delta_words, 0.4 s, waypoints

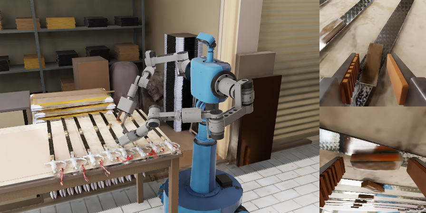R -260 785 1882, -38 87 -33, 65 0 -76, 59. L -208 775 1528, -62 62 48, 66 6 75, 26. Camera 806, 0 34 94, 100 0 0

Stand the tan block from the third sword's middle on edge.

R right 0 tipaway 0 close 2 L right 2 cw 7 tipright 1 open 1
